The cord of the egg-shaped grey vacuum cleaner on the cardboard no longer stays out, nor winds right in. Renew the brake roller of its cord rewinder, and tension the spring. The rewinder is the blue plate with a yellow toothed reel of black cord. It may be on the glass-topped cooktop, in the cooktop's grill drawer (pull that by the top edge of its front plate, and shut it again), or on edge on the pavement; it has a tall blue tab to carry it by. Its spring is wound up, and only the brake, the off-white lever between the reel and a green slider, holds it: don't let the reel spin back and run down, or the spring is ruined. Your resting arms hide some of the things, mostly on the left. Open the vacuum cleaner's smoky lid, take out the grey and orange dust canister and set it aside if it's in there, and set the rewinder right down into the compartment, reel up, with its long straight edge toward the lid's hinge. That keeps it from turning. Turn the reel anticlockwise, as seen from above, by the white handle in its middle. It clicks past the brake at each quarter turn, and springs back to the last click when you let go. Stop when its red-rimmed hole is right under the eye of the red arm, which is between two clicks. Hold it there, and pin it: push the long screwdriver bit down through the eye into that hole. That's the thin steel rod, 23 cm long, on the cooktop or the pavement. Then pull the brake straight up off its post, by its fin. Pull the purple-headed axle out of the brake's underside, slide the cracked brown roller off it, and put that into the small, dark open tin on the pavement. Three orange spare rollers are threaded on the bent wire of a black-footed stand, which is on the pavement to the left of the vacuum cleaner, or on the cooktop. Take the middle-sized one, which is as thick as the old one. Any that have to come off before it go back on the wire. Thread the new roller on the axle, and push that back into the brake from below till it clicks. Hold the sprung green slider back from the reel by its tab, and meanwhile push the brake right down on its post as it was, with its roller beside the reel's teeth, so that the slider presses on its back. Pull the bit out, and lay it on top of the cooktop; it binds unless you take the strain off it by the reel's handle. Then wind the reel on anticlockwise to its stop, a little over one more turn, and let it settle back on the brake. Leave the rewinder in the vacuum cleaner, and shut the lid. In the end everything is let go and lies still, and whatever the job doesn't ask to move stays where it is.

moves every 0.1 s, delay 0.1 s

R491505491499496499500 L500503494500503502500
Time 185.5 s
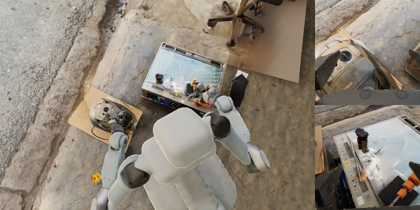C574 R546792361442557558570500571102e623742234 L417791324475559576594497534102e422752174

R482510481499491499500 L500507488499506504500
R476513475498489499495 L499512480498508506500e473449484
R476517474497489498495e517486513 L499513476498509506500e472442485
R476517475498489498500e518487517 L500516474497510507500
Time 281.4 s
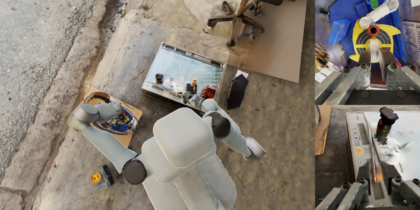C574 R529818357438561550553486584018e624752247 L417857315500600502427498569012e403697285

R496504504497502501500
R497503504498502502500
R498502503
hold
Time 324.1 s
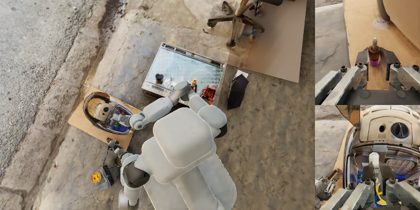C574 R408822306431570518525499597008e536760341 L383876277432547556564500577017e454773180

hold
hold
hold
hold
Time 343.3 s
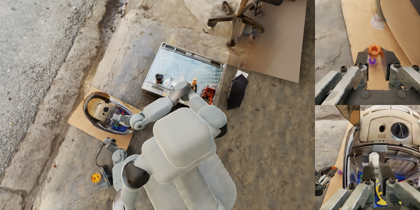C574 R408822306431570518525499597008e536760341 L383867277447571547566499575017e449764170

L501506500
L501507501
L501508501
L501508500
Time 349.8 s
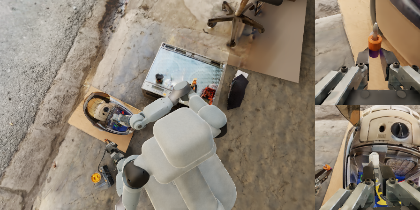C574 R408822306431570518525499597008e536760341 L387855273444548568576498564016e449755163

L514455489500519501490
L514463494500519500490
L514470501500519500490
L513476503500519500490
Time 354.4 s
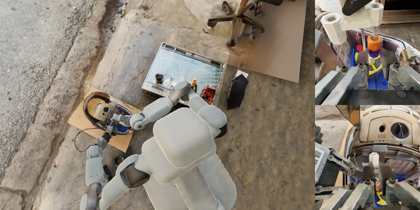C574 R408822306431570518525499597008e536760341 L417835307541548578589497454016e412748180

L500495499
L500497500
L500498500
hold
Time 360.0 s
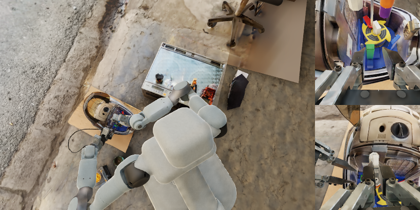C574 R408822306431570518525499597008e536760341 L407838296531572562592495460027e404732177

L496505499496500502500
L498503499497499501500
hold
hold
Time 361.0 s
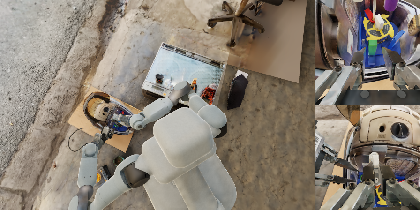C574 R408822306431571518525500597008e536760341 L408843299529575559592496460027e405737180

R500506500e495494503 L505515512
R499512501501502500493 L503512510
R501526500499504500493 L501507505500500500481
R501535498499505499493 L500502502500500500481
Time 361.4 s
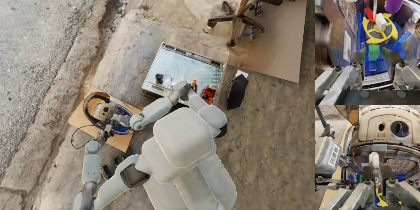C574 R407826306431570520527500596008e535761340 L409847302529575559592496460021e407742181

R503538499499505499493 L500501500500500500487
R501532499499504499493e502517482 L501500500500500500493
R502523500e504514485 L500500500500500500493
R501518499 L500500499500500500493
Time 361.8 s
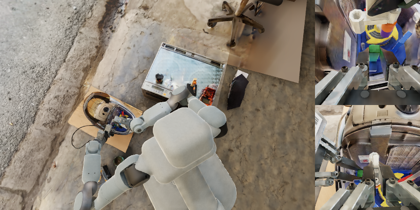C574 R408839306433571523532500595008e535766334 L409847302529575559592496460016e407742182

R500516500 L500500498
R501515501 L499500498
R501511500 L499500498
R500508499e504507493 L499500496
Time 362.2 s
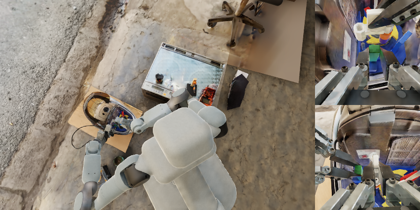C574 R408844306433571523532500595008e536769332 L409847301529575559592496460016e407742181

R500508499e504508492 L498500495
R501509499 L498500495
R501507500 L498500495
R500504500 L498500496
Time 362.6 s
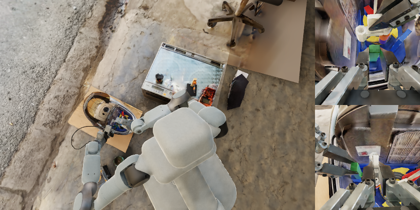C574 R408847306433571523532500595008e537770330 L408847300529575559592496460016e407741181

R500502499 L498500495
L497500494
Re502503496 L498500495
Re502503496 L499500498
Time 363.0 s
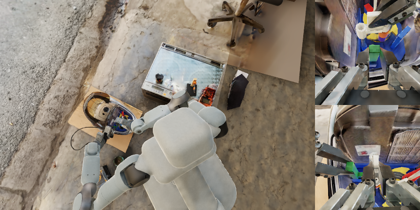C574 R408847305433571523532500595008e537771329 L407847299529575559592496460016e406740180

hold
hold
hold
hold
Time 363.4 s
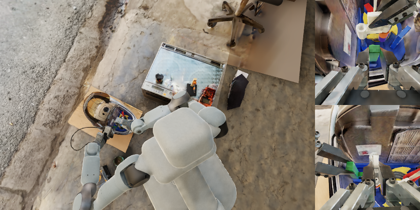C574 R408847305433571523532500595008e537771329 L407847299529575559592496460016e406740180

hold
hold
hold
hold
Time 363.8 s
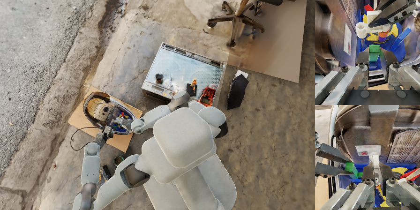C574 R408847305433571523532500595008e537771329 L407847298529575559592496460016e406740180

R500501498 L500500498
R499501496501499500493 L499500497
R498501494 L499501497
R498501493501498500493 L499501497
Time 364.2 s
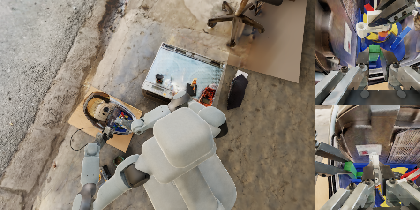C574 R408847304433571523531499595008e537772328 L407847298529575559592496460016e406739180

R499501496 L499500498
Re502503497
Re502503497
hold
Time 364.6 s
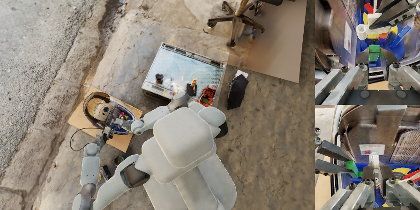C574 R407847304433571522530499595008e537772328 L407847297529575559592496460016e406739180

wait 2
R500501501
R500502501
R500503501
R500503501
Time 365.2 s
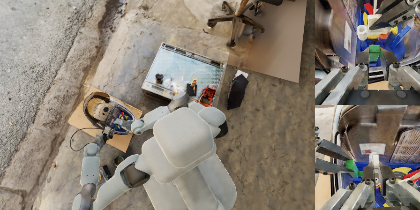C574 R407848304433571522530499595008e537772327 L407847297529575559592496460016e406739180

R500503500
R500503499
R500503499
R499503499e503505494
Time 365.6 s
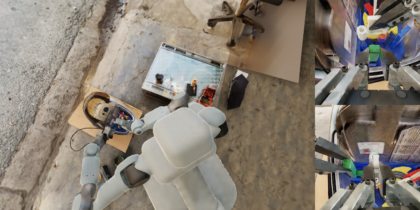C574 R408849304433571522531499595008e537773327 L407847297529575559592496460016e406739180

R499504499e504506493
R500506499
R500503499
hold
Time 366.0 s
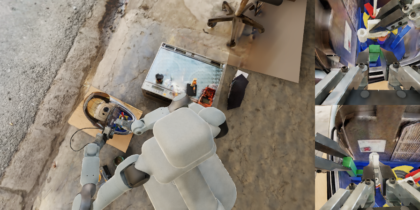C574 R408851304433571522530499595008e538774325 L407847297529575559592496460016e406739180

hold
hold
R500502500
R500505500
R500509500
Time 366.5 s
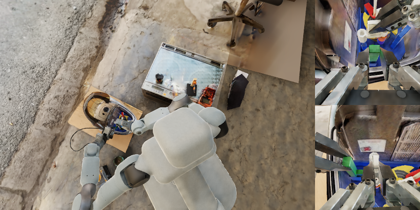C574 R407852304433571522530499595008e537774325 L407847297529575559592496460016e406739180

R500510500
R500509500
R500507500
R500504500e504504495
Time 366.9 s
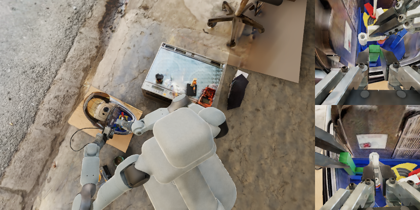C574 R407855304433571522531499595008e537775324 L407847297529575559592496460016e406739180

R500504500e504505494
R500505500
R500506501
R500504501
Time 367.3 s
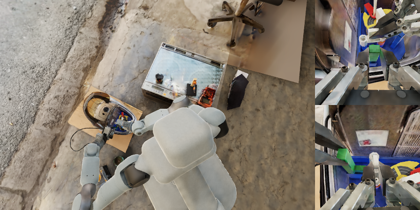C574 R407857304433571522530499595008e538776322 L407847297529575559592496460016e406739180

R500502500
hold
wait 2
R500501500500500500507
hold
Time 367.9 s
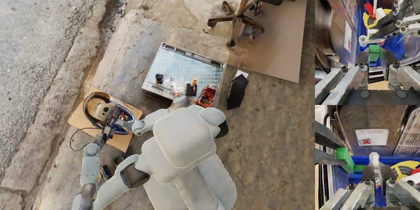C574 R407857304433571522530499595008e538776322 L407847297529575559592496460016e406739180

hold
hold
hold
R500500500500500500514
R500500500500500500506
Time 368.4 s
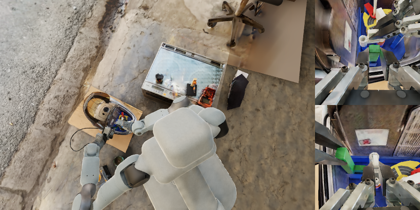C574 R407857304433571522531499595013e538776322 L407847297529575559592496460016e406739180

hold
hold
hold
hold
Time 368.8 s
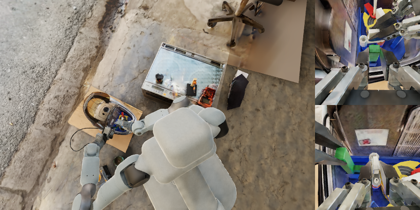C574 R407857304433571522531499595014e538776322 L407847297529575559592496460016e406739180

hold
R500500500500500500505
R500500500500500500505
hold
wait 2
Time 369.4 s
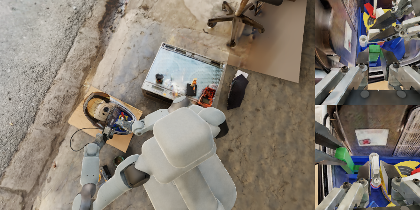C574 R407857304433571522531499595018e539776322 L407847297529575559592496460016e406739180

hold
R505495498 L501500501
R510491497 L501500502
R517482494 L502500503
R522476492499499501500 L502500504
R513482493 L502500503
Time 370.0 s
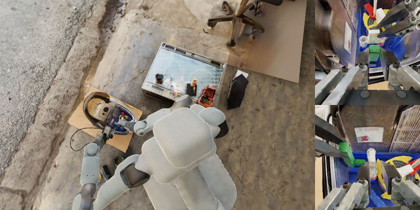C574 R414852303433570522530499595018e544775326 L407847298529575559592496460016e406739180

R509485502499492501500 L501500502500500500504
R511483511499486502500
R512481525500484503500e527474540 L501500501500500500514
R509481524500482504500e524470538
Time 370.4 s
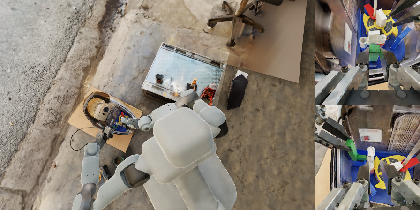C574 R419846306428569508513502599018e552769336 L407847298529575559592496460018e406740180

R507481525499481504506 L501500501500500500505
R506482527500481504506
R503482529500482503500 L499493499
R502484530500482503500 L498487496
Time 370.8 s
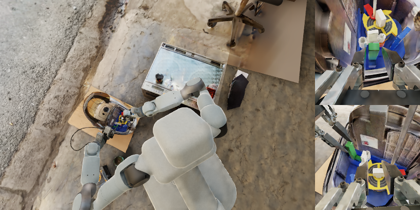C574 R421838314425564482480505598024e557755350 L407846298529575559592496460025e405736179

R499485528501485503500 L496478494
R499490526501488502500 L497473493499499500500
R499495514500493501500e498494504 L505484503494494502500
R499499510e501501500 L514498512490490503500
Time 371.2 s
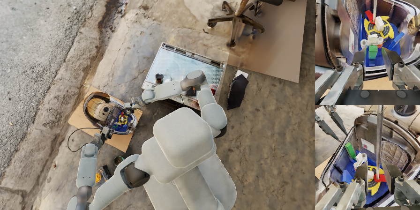C574 R421834322427562471466504594024e557748355 L406840297523580555594496467025e404735179

L525504523490489502500
L523507526491488502500
L517502520495493501500
L514502517496494501500e500517515
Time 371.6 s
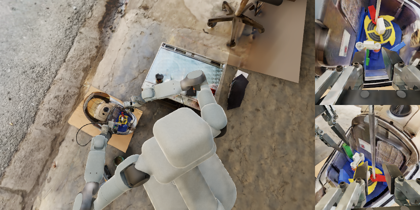C574 R421834322427562471466504594024e557749355 L414842304515586548598494480025e406742182

L509505515494493503500e497515519
L515505515494494501500
L511503513496495501500
L503502506497498502500
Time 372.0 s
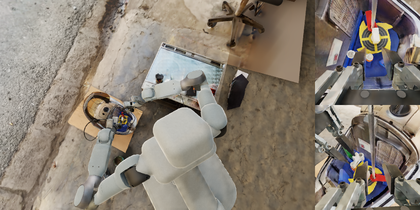C574 R421834322427562471466504594024e557749355 L417845310507590542600496491025e403745190

L504502504497498501500e485490518
L503503504497498501500
L503502506498499502500
L503502505498498501500
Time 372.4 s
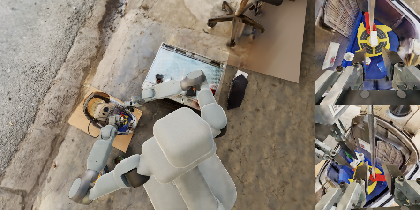C574 R421834322427562471466504594024e557749355 L418846311505592539600497494025e398742197

L504502504498498500500
L503502504498497501500
L502503503498498501500e493496514
L502501502499520509500e485482519
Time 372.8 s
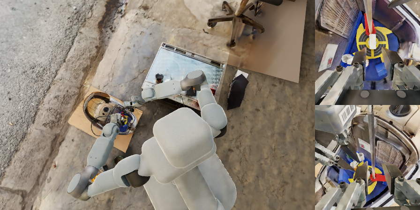C574 R421834322427562471466504594024e557749355 L421847313503593536600497498025e394740203

L498500501500541517500
L497501498499548520500
L498501497499548520500
L498501498500547519500
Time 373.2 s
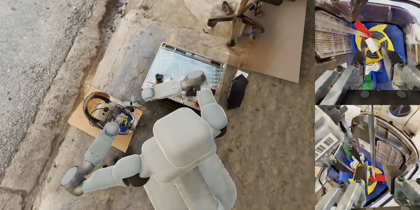C574 R421834322427562471466504594024e557749355 L421847313501593536573524436025e389733210

L498501497500547519500
L498501497499547519500
L498500497499547519500
L498500499500547519500
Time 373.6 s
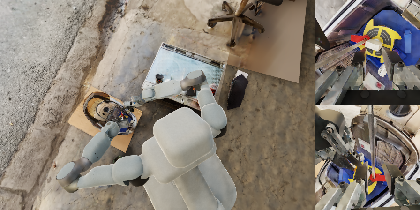C574 R421834322427562471466504594024e557749355 L420848311499593536495536407025e386726216

L500501498500547519500
L500501498499547520500
L500501498499547520500
L501500499500548519500
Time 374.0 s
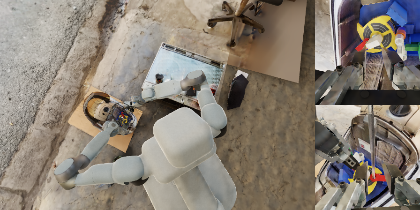C574 R421834322427562471466504594024e557749355 L419848310497593538425523437025e384722220

L501500499500547518500
L501501499499547519500e499497504
L501501499499547519500e499497504
L502500499500526510500
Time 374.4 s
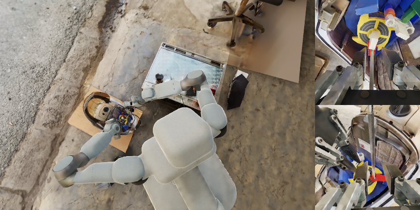C574 R421834322427562471466504594024e557749355 L418848310498592539400499495025e384721222

L501500498500505502500
hold
hold
hold
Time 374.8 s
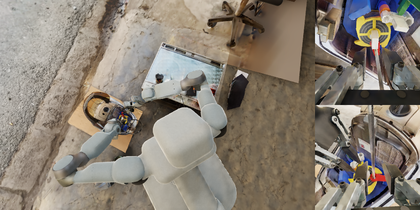C574 R421834322427562471466504594024e557749354 L418848310498592539400498500025e384721223

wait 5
R498503499 L500505501
R495505498500500502500 L500508503
R492507496500500503500 L500512504
R493510496500501503500 L500513505
R493509497 L499513504
